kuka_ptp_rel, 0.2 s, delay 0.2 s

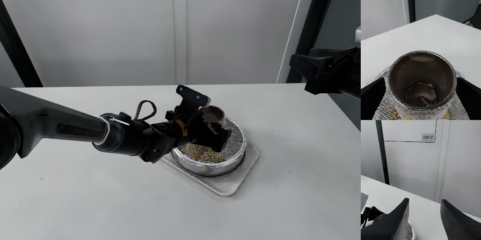R joints -19 84 -43 -67 -58 49, 398 -256 296, 86 50 -5, 50 -86 -1, 40. L joints -41 124 -74 2 -21 -1, 435 -92 101, 67 -60 -44, -66 -75 0, 99. Camera -1 -31 488, 76 2 -65, 1 -100 -2

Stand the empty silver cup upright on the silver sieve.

R: GRIP(40.2)
L: PTP_REL {A1 0.09, A2 -6.94, A3 5.36, A4 0.16, A5 1.58, A6 -0.18}
L: GRIP(99.6)
